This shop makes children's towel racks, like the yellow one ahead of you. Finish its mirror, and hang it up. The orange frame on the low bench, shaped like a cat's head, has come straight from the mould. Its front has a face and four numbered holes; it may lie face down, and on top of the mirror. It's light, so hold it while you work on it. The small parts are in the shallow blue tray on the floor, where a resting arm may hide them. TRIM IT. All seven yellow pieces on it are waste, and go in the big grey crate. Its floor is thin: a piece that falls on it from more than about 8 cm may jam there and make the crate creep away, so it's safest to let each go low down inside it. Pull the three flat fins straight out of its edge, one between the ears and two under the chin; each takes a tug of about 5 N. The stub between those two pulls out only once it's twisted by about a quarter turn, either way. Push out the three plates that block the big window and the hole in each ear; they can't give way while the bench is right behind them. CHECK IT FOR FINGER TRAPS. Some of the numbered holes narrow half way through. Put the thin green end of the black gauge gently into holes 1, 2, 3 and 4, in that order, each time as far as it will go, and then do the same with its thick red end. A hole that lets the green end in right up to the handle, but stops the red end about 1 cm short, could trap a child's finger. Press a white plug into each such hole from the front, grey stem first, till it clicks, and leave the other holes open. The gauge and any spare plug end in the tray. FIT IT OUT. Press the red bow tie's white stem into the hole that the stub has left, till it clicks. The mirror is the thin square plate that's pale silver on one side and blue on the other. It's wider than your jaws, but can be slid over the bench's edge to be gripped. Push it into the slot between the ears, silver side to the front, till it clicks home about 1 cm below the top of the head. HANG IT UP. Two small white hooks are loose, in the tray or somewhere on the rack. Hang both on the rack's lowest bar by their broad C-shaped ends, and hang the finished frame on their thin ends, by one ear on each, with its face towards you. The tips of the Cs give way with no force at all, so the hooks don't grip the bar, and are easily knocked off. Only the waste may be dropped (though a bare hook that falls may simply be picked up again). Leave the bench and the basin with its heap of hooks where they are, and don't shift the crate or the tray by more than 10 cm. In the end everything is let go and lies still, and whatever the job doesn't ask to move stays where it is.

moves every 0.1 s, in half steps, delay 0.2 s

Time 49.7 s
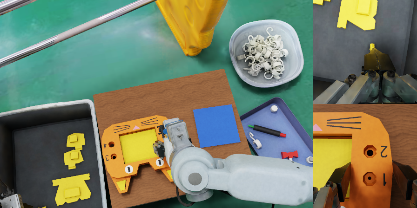C570 R510750315484587546596502529055e612684269 L411768267542590516536500407000e395644189

L546402516
L574434529498506502500
L613466545498508498500
L623478566502508498500
L637482577503506495500
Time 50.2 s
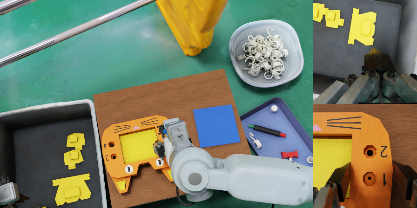C570 R510750315484587546596502529055e612684269 L422747273540591513533499406000e391629190

L633482574503508497500e537624529
L631484576503508497500e539618546
L633482574503508497500
L629484574502508498500
L630484572503508497500
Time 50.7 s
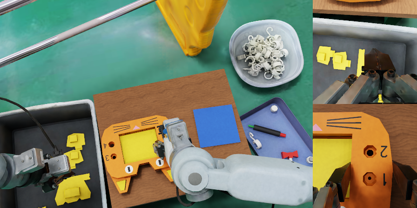C570 R510750315484587546596502529055e612684269 L454744290542590512528500404000e399655198

L624486568501506496500
L617488565500506498500
L586492548
L557494531
L522500513
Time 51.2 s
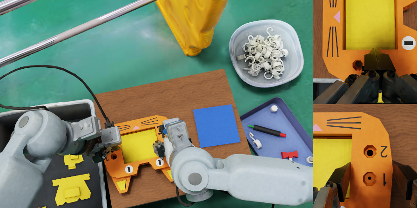C570 R510750315484587546596502529055e612684269 L483741306545589511523501403000e409672215

L509500504
hold
hold
L502508498
L506514499
L518528500
